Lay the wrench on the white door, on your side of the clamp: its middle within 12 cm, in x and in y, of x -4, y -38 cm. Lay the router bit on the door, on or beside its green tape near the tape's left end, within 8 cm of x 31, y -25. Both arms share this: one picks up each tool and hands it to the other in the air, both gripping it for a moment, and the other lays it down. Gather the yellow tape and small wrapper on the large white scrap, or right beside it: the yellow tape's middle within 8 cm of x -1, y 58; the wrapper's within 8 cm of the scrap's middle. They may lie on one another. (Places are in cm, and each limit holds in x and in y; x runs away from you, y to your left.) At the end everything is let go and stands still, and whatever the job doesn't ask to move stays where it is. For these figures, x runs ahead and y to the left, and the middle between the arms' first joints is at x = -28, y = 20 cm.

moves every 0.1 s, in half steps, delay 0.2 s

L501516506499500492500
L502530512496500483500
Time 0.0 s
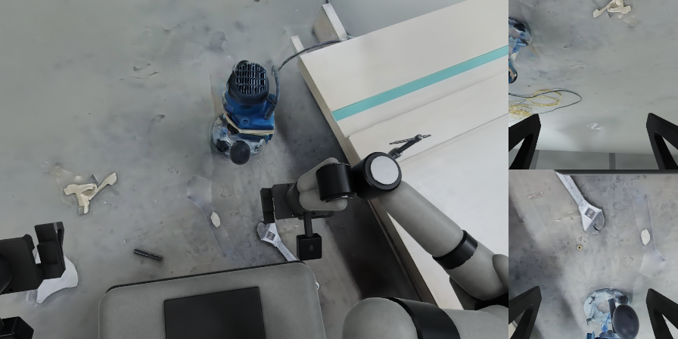C571 R540676283497600498401497488089e608618232 L436627264496583556401504486089e408622172

L505562523492500467500
L506584531492498453500
L505608539492496438500e514556500
L508618545493496431500e513562510
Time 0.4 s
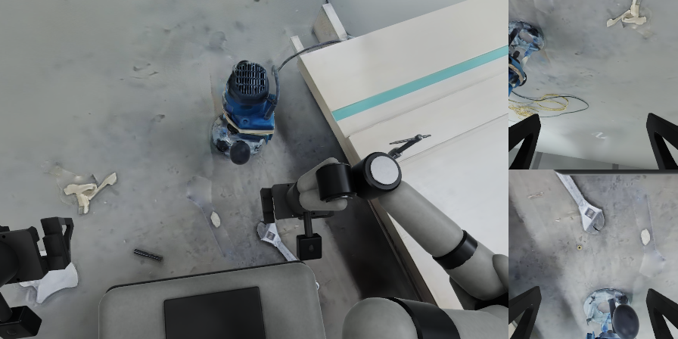C571 R540676283497600498401497488089e608618232 L438639268513585552404523487089e408625173

L507616551497496431500
L505612553501496434500
L522610547497496449490
L534602545494494465490
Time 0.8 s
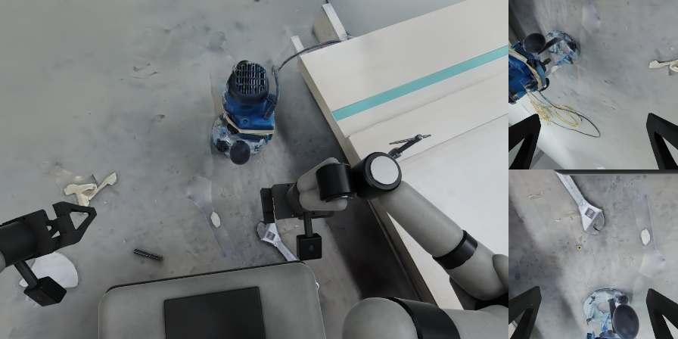C571 R540676283497600498401497488089e608618232 L441666276552572546426565484089e410635176

L562586538489496492486e501520542
L575586530482494514492e500516544
L598574525478498529487
L604574522475498539492
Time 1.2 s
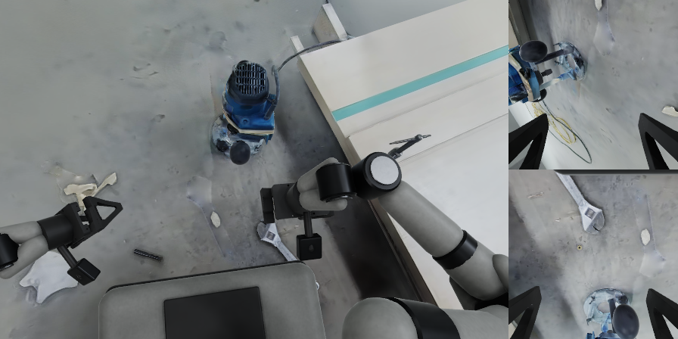C571 R540676283497600498401497488089e608618232 L453688282558571541433569473071e411640184

L606568526474498541488
L607566532477498539492
L608568534477496539487e598582581
L611570531475496539492e616576586
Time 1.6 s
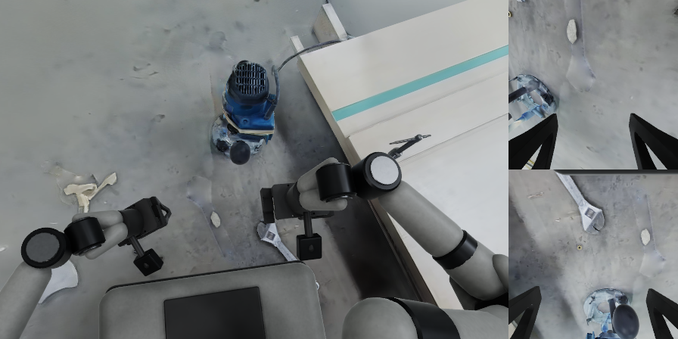C571 R540676283497600498401497488089e608618232 L475705283533591523417540462055e418647197

L611572527478496531494
L602574525480498530500
L572570521485498522500
L558560516490498515500
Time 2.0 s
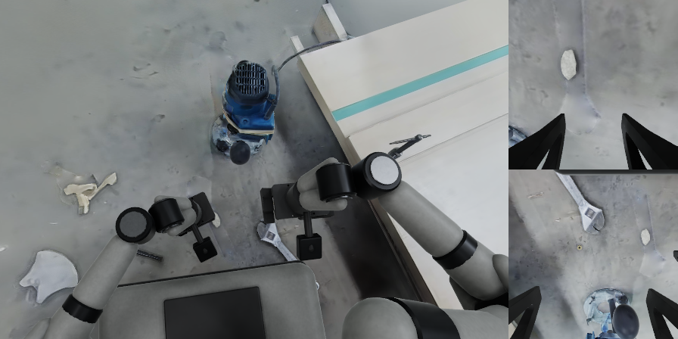C571 R540676283497600498401497488089e608618232 L494723286507600506411509456046e437659211

L530542514495498507500
L515532506e511492526
L507514505e496490516
L501504504
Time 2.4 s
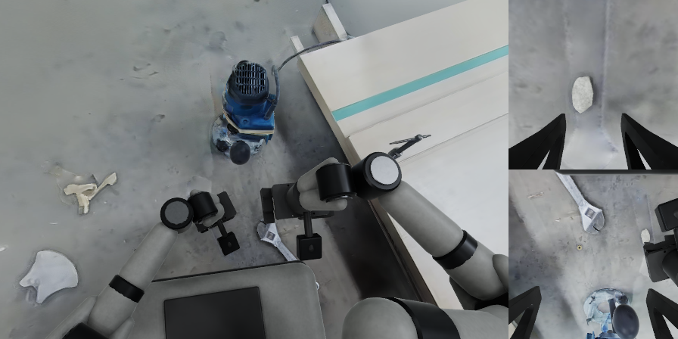C571 R540676283497600498401497488089e608618232 L501733288499600500411499455046e448661218

hold
hold
hold
hold
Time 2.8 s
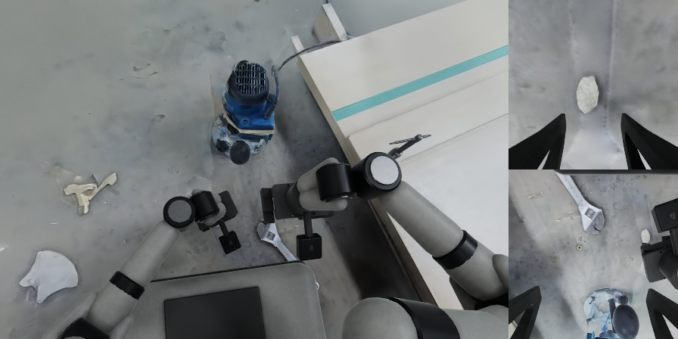C571 R540676283497600498401497488089e608618232 L501733288499600500411499455046e448660220

hold
hold
hold
hold
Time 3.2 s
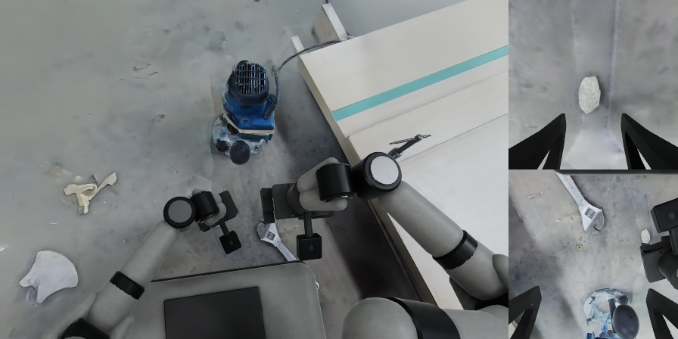C571 R540676283497600498401497488089e608618232 L502733288500600500411500455046e448660220

hold
L502504500
L504508499
L504510497
L504508499
L508508499500502500500
L508508497e499494510
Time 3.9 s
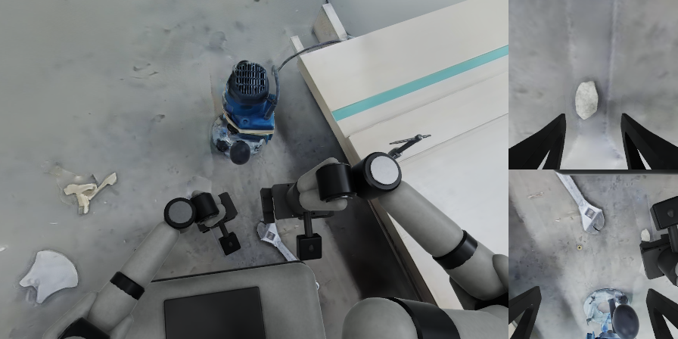C571 R540676283497600498401497488089e608618232 L501735288499600500411499455046e448660220

L508508497e497494510
L504504503502502500500
L500508502
L504510499
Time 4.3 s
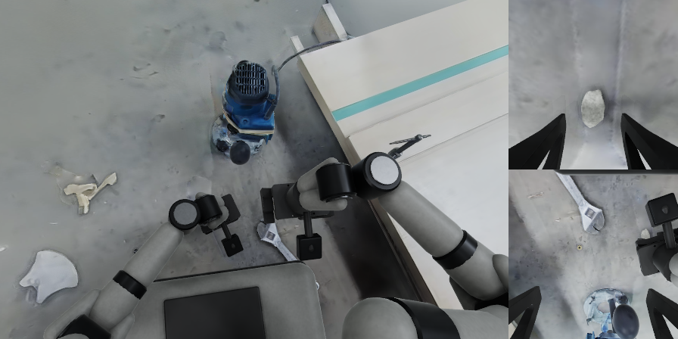C571 R540676283497600498401497488089e608618232 L503737287499600500410500456046e448660221

L502508498
L504504501
L506504501
L504508501
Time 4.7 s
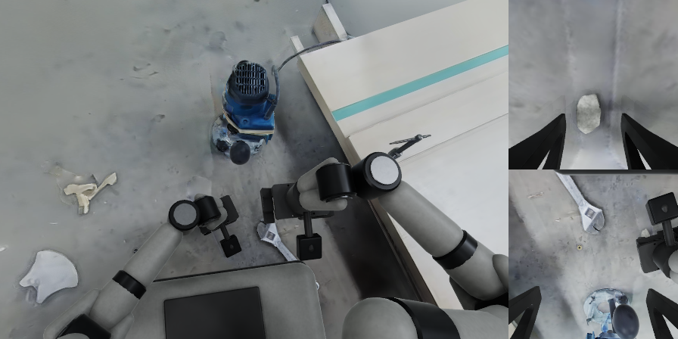C571 R540676283497600498401497488089e608618232 L503738287499600500410499456046e448660222

L504508501
L504508501
L504506501
L504506501
